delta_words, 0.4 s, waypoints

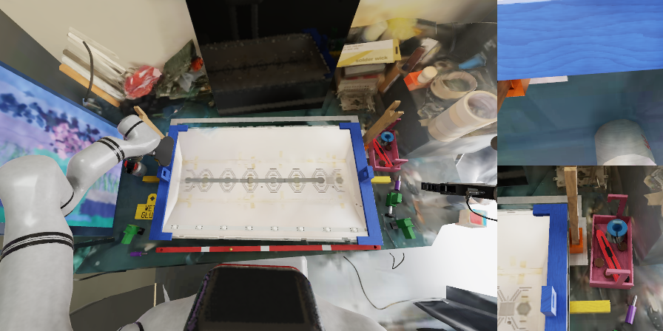R 431 508 124, 1 94 34, 100 0 -2, 53. L -478 685 267, -57 82 7, -13 0 -99, 32. Camera 750, -6 94 35, 100 6 0

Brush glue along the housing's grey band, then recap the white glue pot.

R right 0 tipaway 0 close 2 L right 0 tipaway 0 close 8
